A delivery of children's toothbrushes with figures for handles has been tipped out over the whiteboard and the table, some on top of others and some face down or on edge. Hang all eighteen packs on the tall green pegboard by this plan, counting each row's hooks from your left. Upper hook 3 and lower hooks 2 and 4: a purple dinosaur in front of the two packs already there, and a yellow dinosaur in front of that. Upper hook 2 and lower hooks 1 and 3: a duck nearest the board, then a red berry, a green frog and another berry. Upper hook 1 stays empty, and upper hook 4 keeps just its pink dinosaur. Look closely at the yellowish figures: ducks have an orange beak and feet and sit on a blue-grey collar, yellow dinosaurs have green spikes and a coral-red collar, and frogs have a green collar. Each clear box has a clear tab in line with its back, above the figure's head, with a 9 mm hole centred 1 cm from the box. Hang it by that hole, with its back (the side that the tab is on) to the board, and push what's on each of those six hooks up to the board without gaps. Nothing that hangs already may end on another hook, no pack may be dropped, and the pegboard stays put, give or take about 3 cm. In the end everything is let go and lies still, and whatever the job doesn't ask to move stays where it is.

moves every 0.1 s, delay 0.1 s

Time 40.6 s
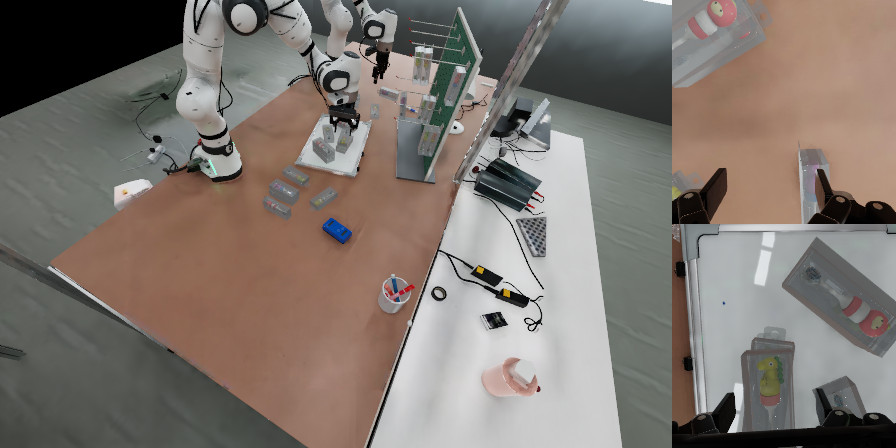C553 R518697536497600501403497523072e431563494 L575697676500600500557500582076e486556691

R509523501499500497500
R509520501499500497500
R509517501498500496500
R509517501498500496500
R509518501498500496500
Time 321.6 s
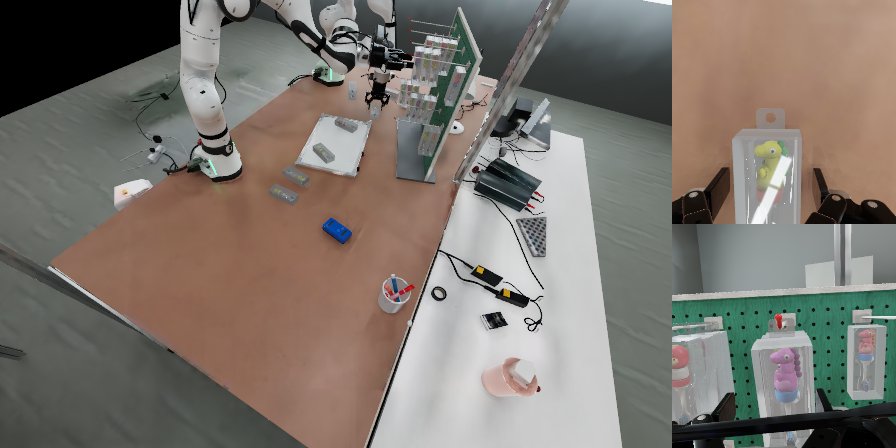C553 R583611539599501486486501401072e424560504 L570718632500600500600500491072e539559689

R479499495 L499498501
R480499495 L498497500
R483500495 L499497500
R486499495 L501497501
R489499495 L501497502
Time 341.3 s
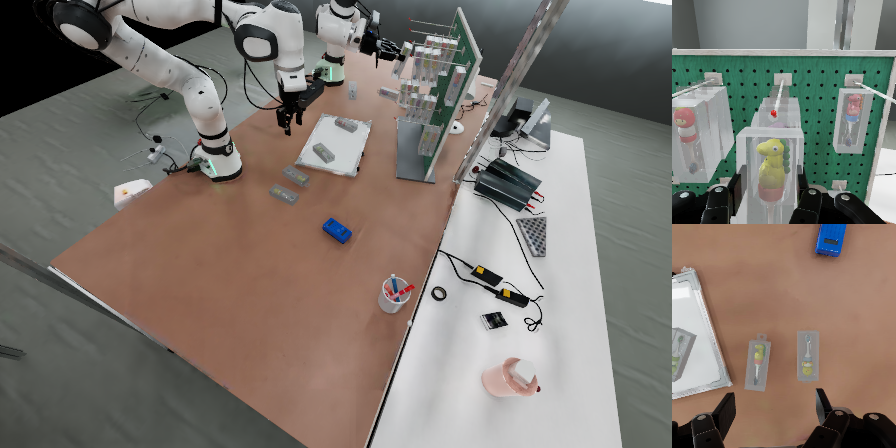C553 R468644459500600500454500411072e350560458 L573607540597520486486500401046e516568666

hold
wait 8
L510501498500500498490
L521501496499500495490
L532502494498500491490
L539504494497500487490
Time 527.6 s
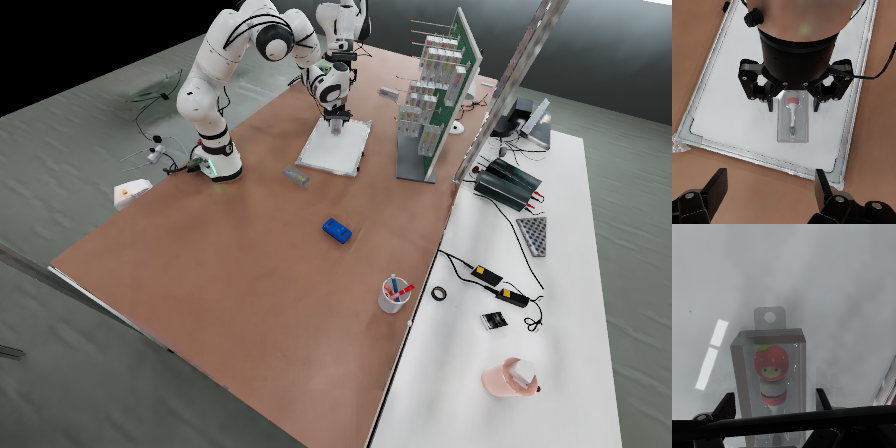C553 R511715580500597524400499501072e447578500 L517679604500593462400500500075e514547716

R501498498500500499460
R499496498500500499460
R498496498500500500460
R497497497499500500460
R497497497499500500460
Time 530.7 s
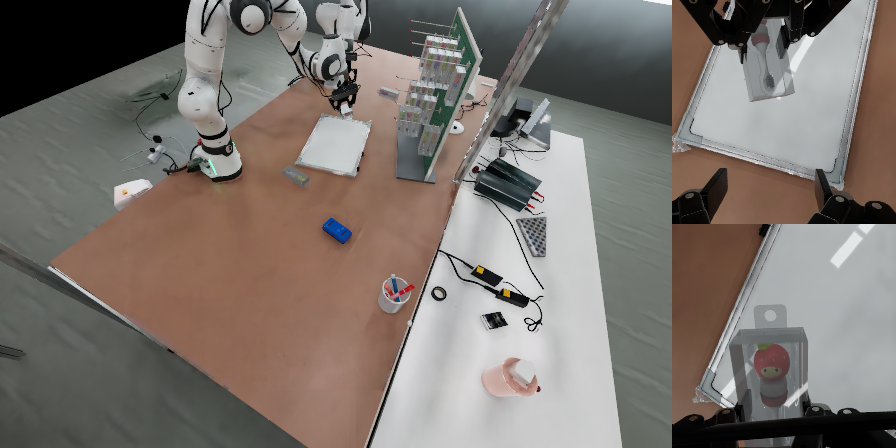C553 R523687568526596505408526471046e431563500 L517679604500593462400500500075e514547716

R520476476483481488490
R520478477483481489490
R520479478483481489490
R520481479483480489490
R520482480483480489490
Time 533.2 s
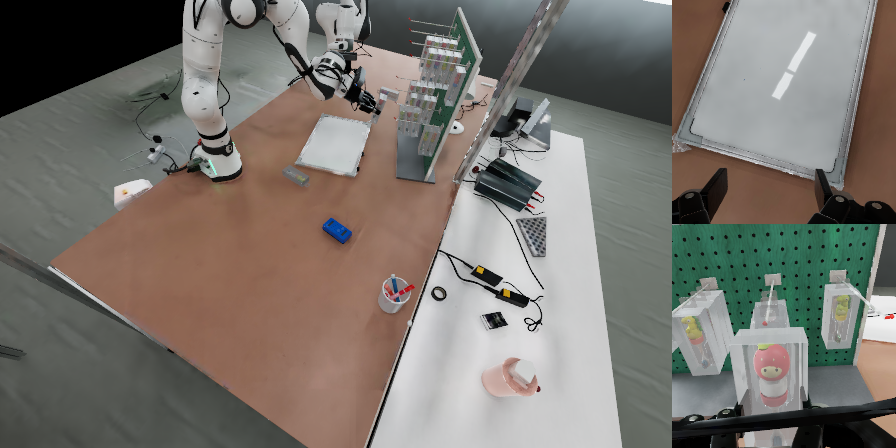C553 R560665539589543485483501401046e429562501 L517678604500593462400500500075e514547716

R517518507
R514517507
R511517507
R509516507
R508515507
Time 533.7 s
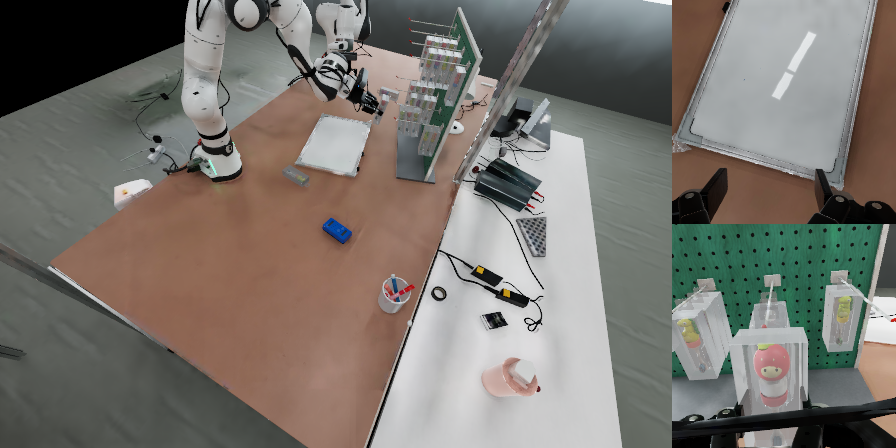C553 R562665538590542485483501401046e431563501 L517678604500593462400500500075e514547716

R508514507
R508514507
R507514507
R505511506
R503507505
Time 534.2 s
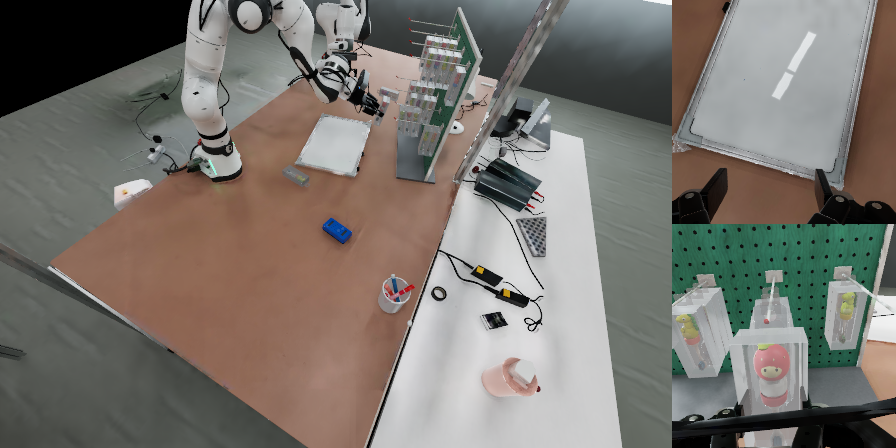C553 R564668539589543485484501401046e432565502 L517678604500593462400500500075e514547716

R501501503
R499497501
R498496500
R497496499
R497497498
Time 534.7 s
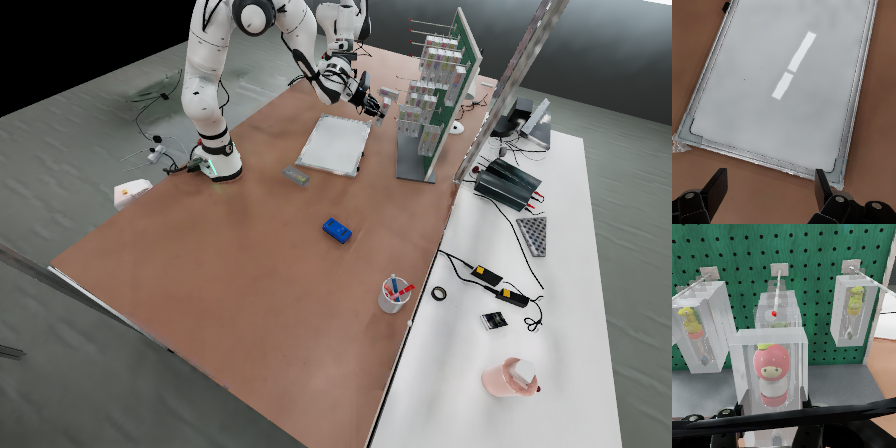C553 R565670541589544487485500401046e434566502 L517678604500593462400500500075e514547716

R497497498
R497497498
R497497498
R497497498
R497498498
R496499498
R496501497
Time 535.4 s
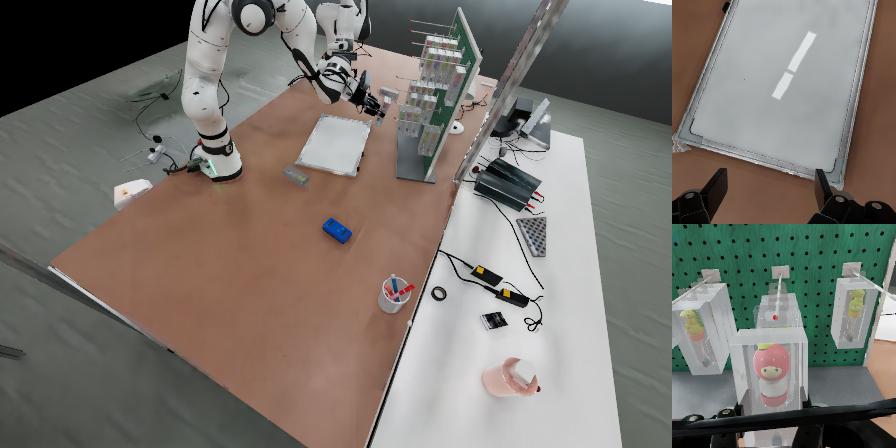C553 R565669541589543487485500401046e434566502 L517678604500593462400500500075e514547716

R496502497
R497502498
R498501498
hold
hold
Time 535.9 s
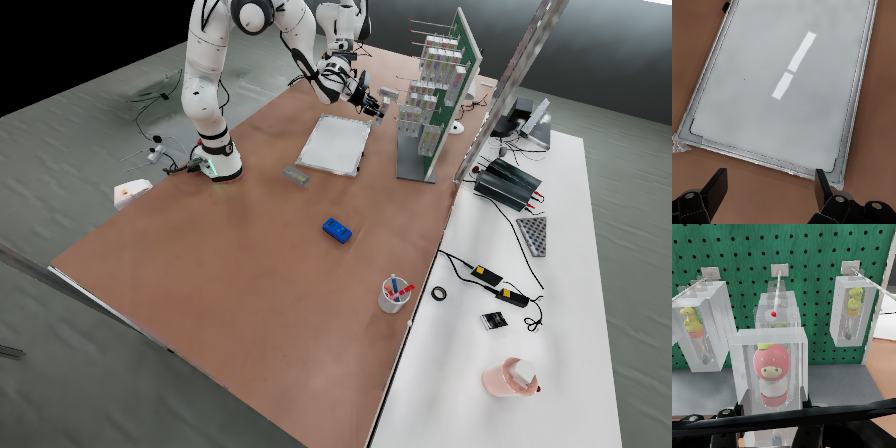C553 R564669540589544487485500401046e434566502 L517678604500593462400500500075e514547716

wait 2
R503500498
R505500498
R506500498
R507501499
R507502501
R507502502
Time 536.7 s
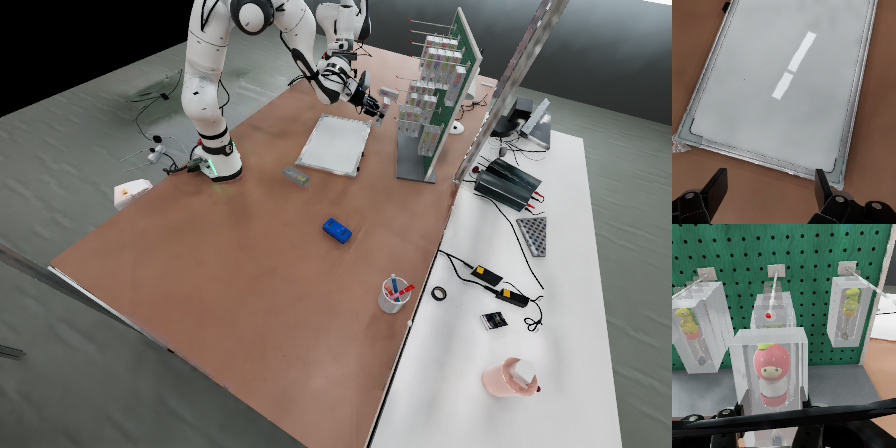C553 R565669539589544486485500401046e434565502 L517678604500593462400500500075e514547716

R508502502
R508503503
R509503503
R509503503
R509503503
R509503503
R510504504
R510504504
R509506504
R508507503
R507507503
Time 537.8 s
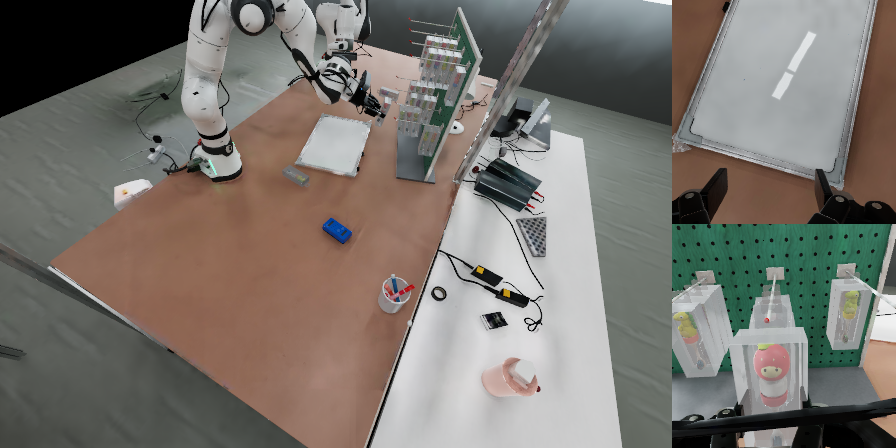C553 R566669539589543486484500401046e434566502 L517678604500593462400500500075e514547716

R507506503
R507506503
R506506503
R505505502
R503503501
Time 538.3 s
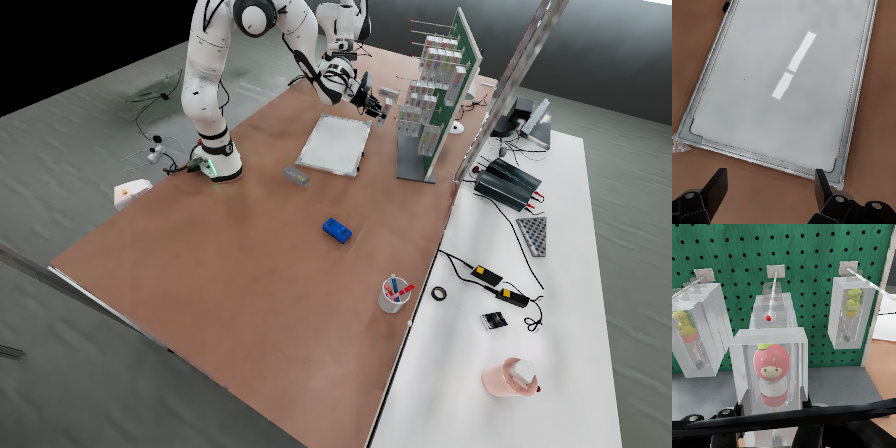C553 R567670539589543486484500401046e435567502 L517678604500593462400500500075e514547716

R502501501
hold
hold
R499498499
R499499499
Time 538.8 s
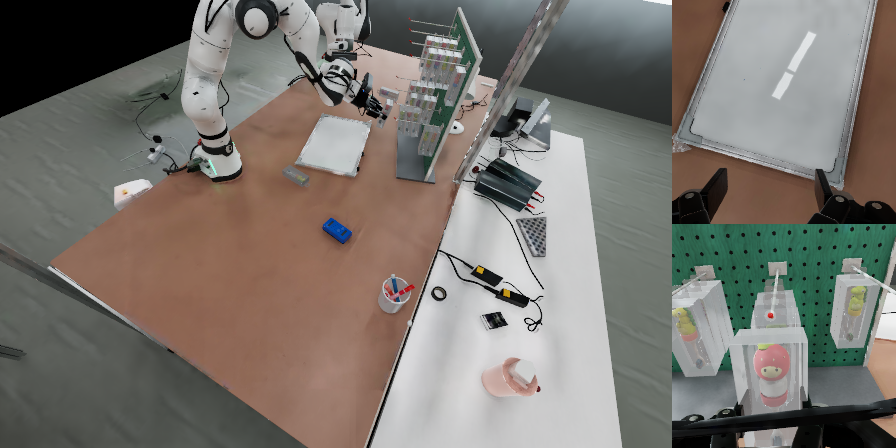C553 R568671540589544486485500401046e436568502 L517678604500593462400500500075e514547716

R499499499
R499498499
R499499500
R499499500
R499499500
R499499500
R499499500
R499499500
R499499500
R499499500
R499499499
R499499500
R499499500
R499499499
R499499499
R499499499
R499499499
R499499500
R500500500
hold
R500502500
hold
R501502500
R501502500
R501502500
R502503500
R502503500
R502503500
R502503501
R502503501
R502503501
R503504501
R503504501
R503504501
R504503501
R505503501
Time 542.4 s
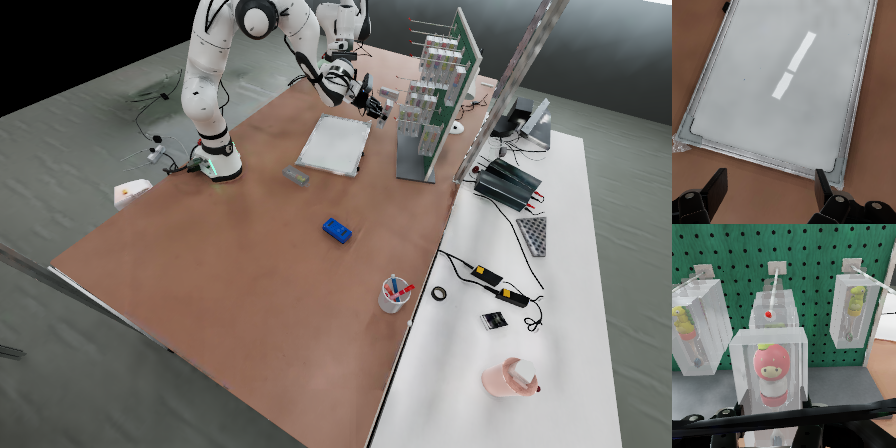C553 R568671539589544486485500401046e437568502 L517678604500593462400500500075e514547716

R506502501
R506502501
R506503501
R506503500
R506504500
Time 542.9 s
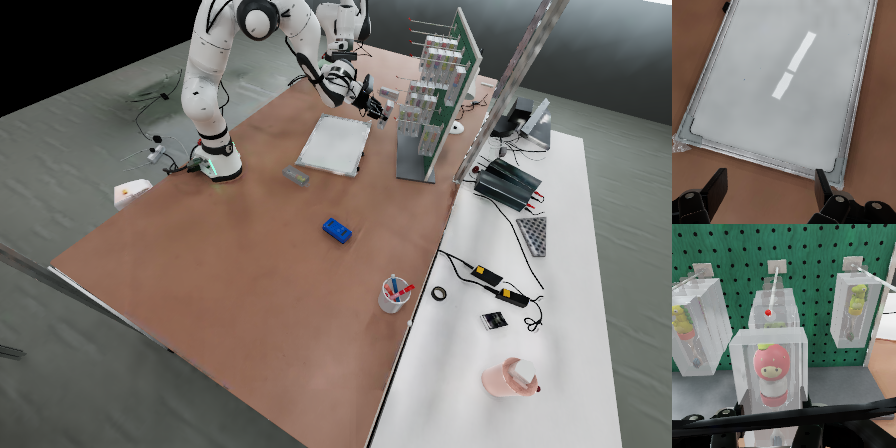C553 R569672539589544486485500401046e437569502 L517678604500593462400500500075e514547716

R507505500
R507505500
R508505500
R508504500
R509503500
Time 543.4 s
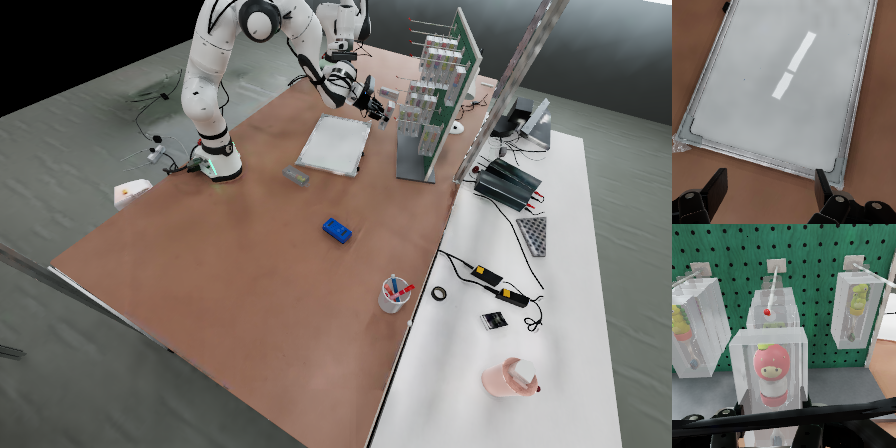C553 R571673539589543486485500401046e439570502 L517678604500593462400500500075e514547716

R509502500
R508501500
R506500501
R504500501
R503500501
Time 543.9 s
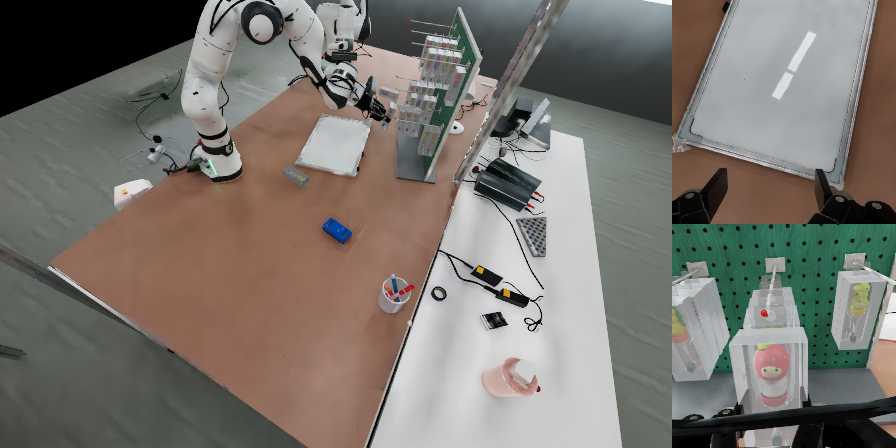C553 R573674538589543486484501401046e440571502 L517678604500593462400500500075e514547716

R502500501
R502500501
R502500501
hold
hold
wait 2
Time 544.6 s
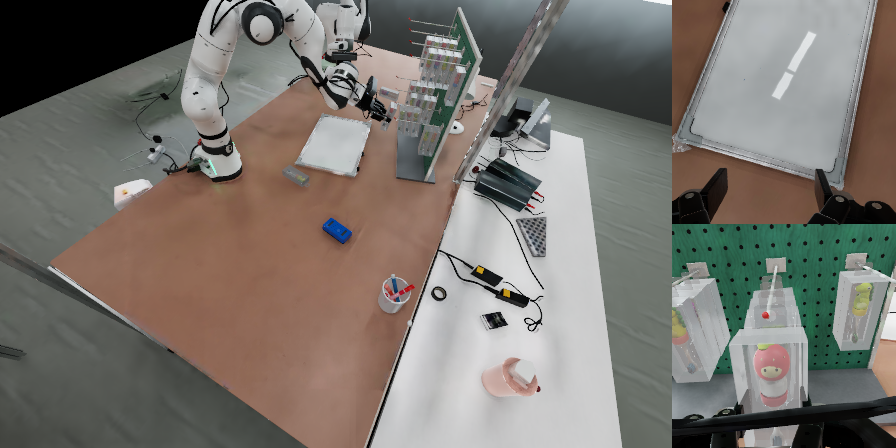C553 R573674539589543486484501401046e440572502 L517678604500593462400500500075e514547716

hold
hold
R511500499499500498490
R522500498498500495490
R534501496498501490490
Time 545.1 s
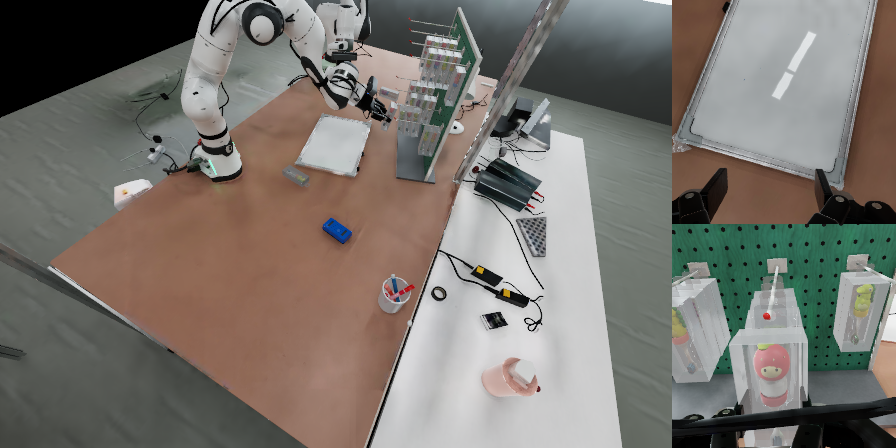C553 R574673539589543487485500401046e441573502 L517678604500593462400500500075e514547716

R542503494498502486490
R545505494499502485490
R544505496499502485490
R533504498500502489490
R529501498501502492490
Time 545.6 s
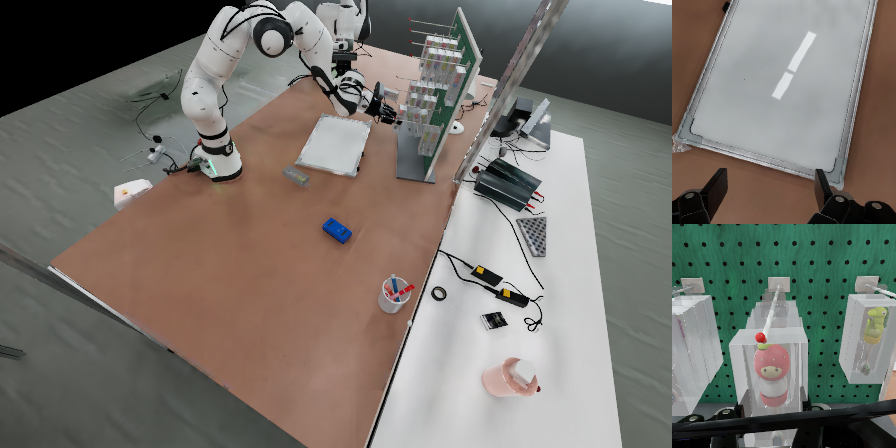C553 R587675536594530485486497401046e448581503 L517678604500593462400500500075e514547716

R525499499502502495490
R522498498502501497490
R517498499502501498490
R514499499
R513499500
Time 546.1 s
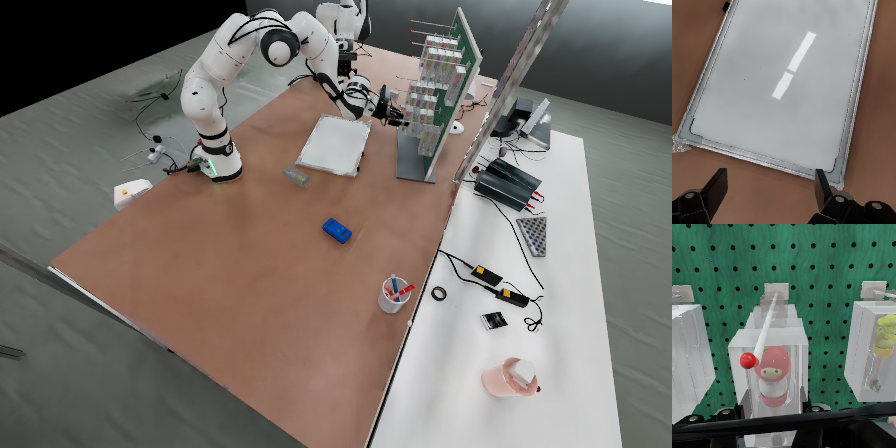C553 R595675535595526484484498401046e452587504 L517678604500593462400500500075e514547716

R512499501
R511499501
R511500501
R511500500
R510500500
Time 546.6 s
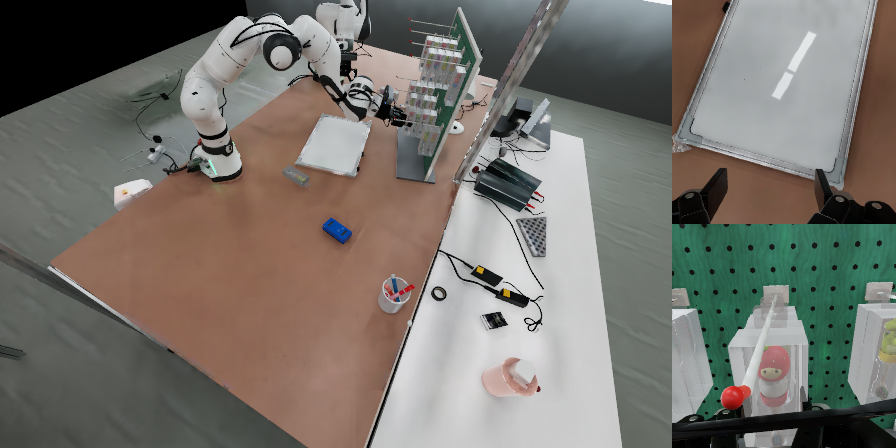C553 R599675535596525485484499401046e454590503 L517678604500593462400500500075e514547716

R508500500
R505500501
R503500501
R502500501
R502499501
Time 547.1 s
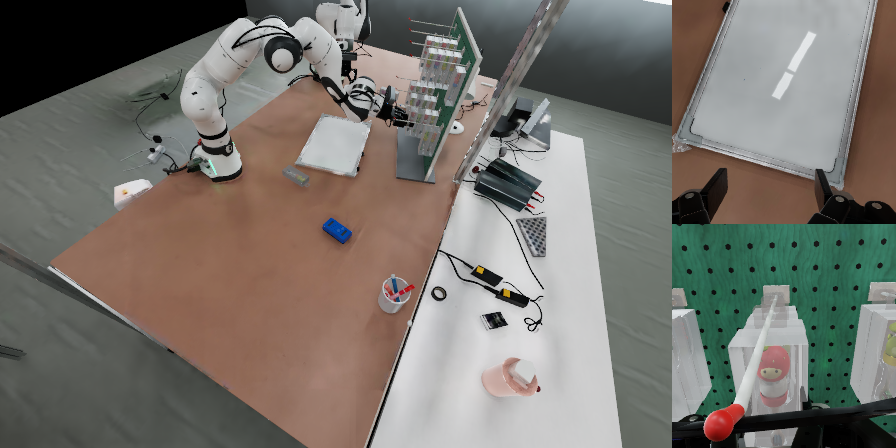C553 R601675534596525485485499401046e454591503 L517678604500593462400500500075e514547716

R502499501
R502499501
R502499501
hold
hold
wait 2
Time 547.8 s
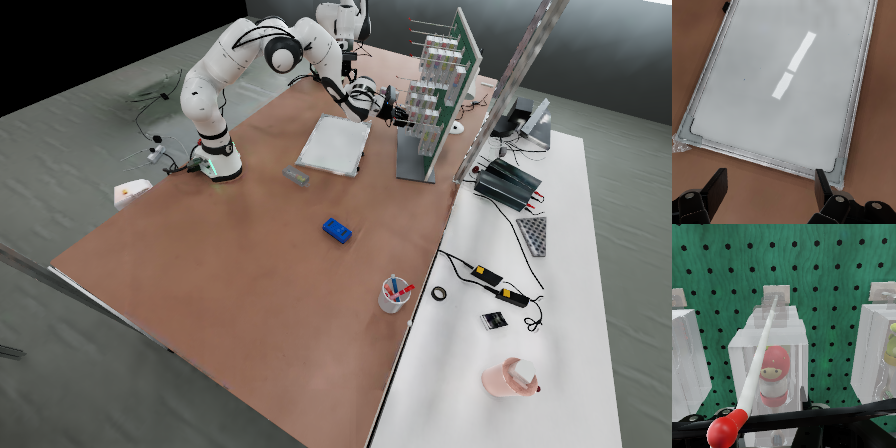C553 R601675534595526485484499401046e455591503 L517678604500593462400500500075e514547716

hold
R501499500500501499527 L512501510503498500482
R501499500500501499527 L524502519506496501482
R501499500500501499527 L533502527508495501483
R489500502500501499519 L538503530509492502500
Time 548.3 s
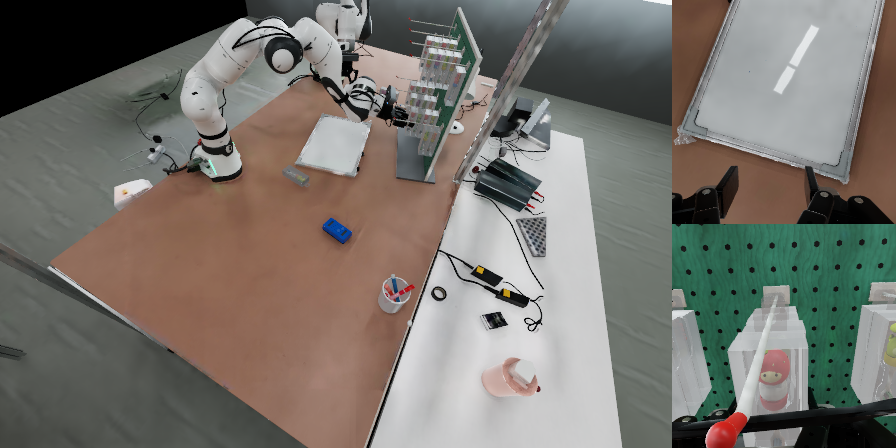C553 R601675534596525484484499401060e455591504 L520680607500594466400500498058e515547717

R475502505500500500506 L538505531509489503500
R463502506 L537509531509488503500
R465500502 L525507521506491502500
R462489500502501502500 L522508519505492502500
R460479499504500504500 L521509518505492501500
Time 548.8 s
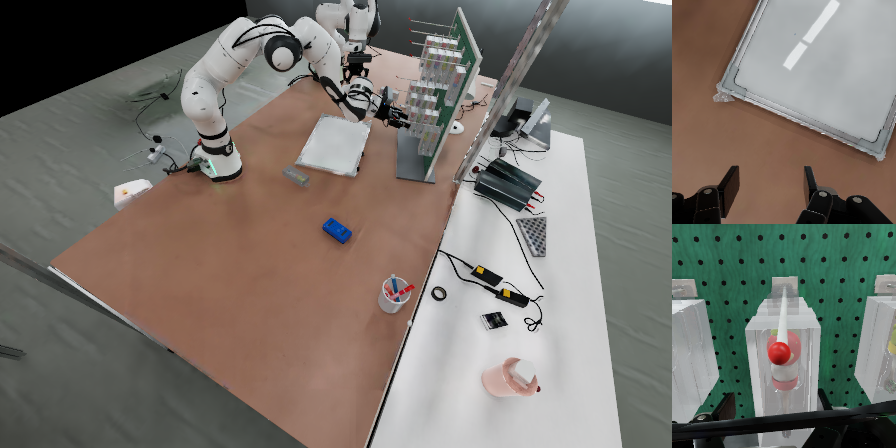C553 R598677537595526485485498401072e453590505 L534682617501597477401498486058e517547722

R456472499506500506500 L525510520506490502500
R452471500507499508500 L528510521506489502500
R451470501507499510500 L530510521506488501500
R451471500507499511500 L531510520505487501500
R452472499506499511500 L531510519505487501500
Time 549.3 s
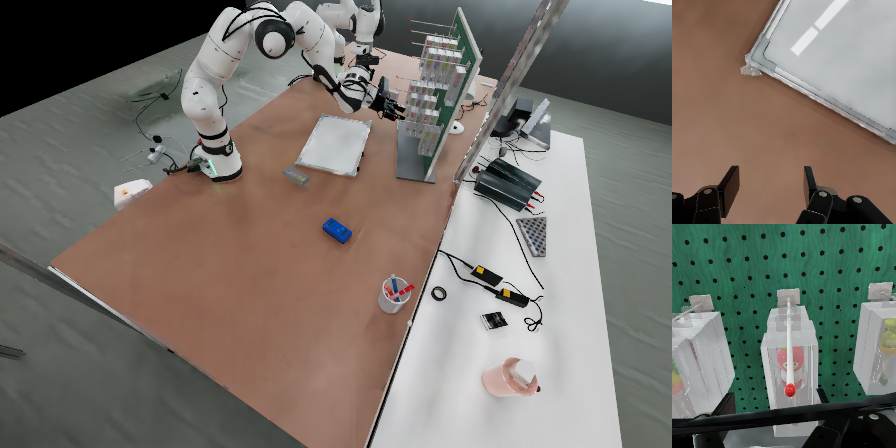C553 R589669540594533488486504401072e447580504 L543685625500599484403496475058e518547723

R453473498506500511500 L532511519505487500500
R450471498507500512500 L536512521505486500500e500500488
R448470499508500513500 L540513523505484500500e500500486
R446467500509499513500 L543514525506483500500
R454476497506499510500 L531514517505487500500
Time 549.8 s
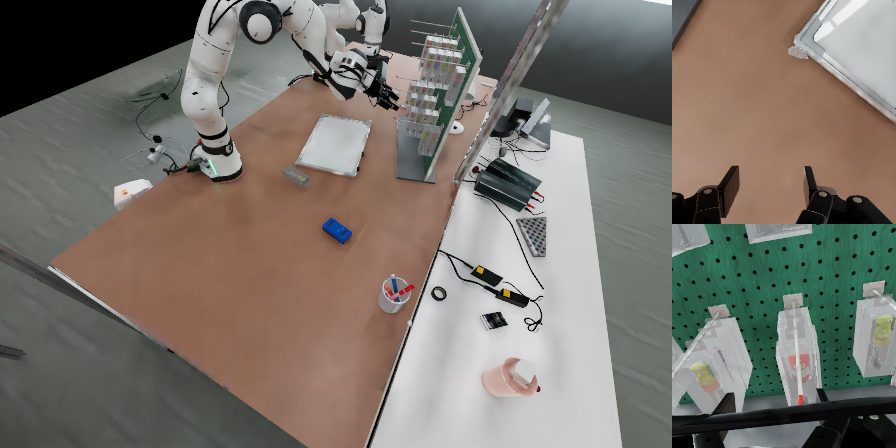C553 R580658544588546493486513402072e439570501 L555687634500599489408496460058e518547724

R453477497507499509500 L530515516505487500500
R451479498508499509500 L533516517505487500500
R447477500510499511500 L540517522505485501500
R454483497507499508500 L534515516505488500500
R452481496507499507500 L536513517505487500500
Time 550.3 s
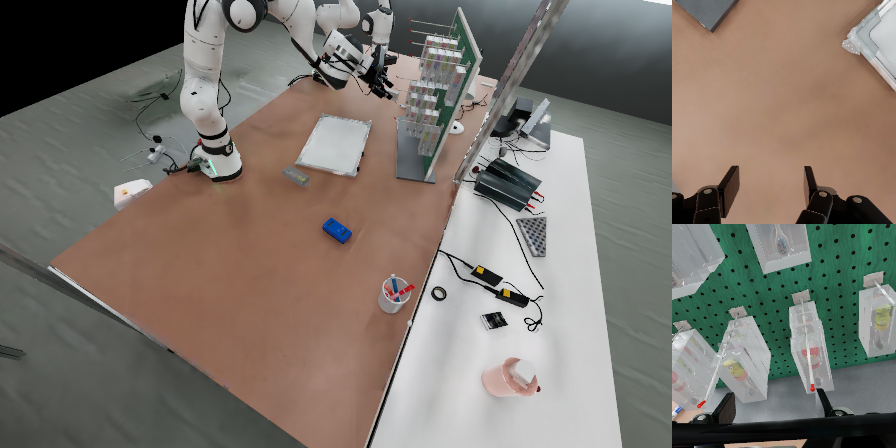C553 R570647547583555502486524404072e430562497 L566689642500600492415495447058e519547724

R448481497508499507500 L538513518505487500500
R443479500509499508500 L544513522505485500500
R451485497506499507500 L536513517505488500500
R449484496504500506500 L538512519505488499500
R447484497503500506500 L539512520506487499500
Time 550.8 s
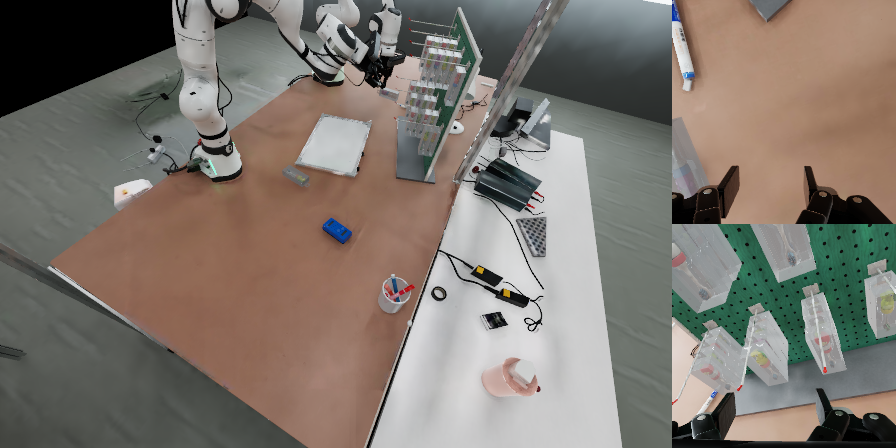C553 R561637551580559511487535407072e420556495 L577690650499600494423495436058e521547722

R443482499504500507500 L544512524506485500500
R450489496502500506500 L536511519506488500500
R458498491499500504500 L539511520505488499500
R467507488498501503500 L540512521505488499500
R474512487498501503500 L542512524505487499500
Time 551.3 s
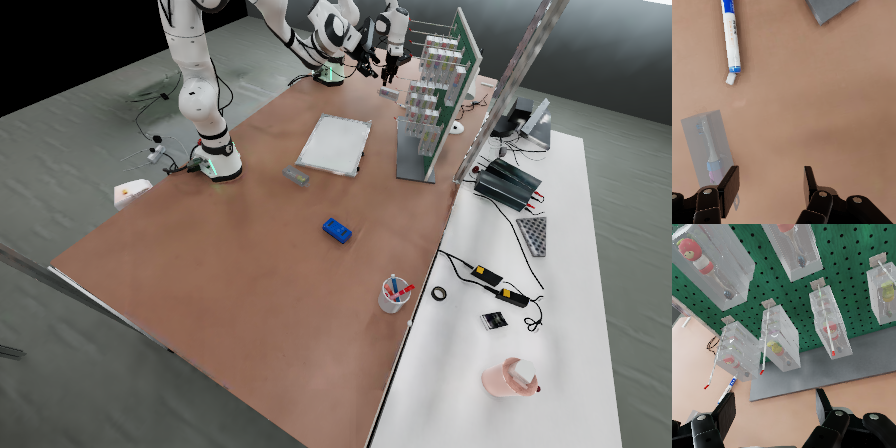C553 R552628554577561515486540409072e411551493 L587691658499600496433496426058e523548720

R478513489498501503500 L537511521505489499500
R479512490498501503500 L534513519504491499500
R480510492498500502500 L531513516504493499500
R483509493 L529514515504495499500
R487508495 L528514514504496498500
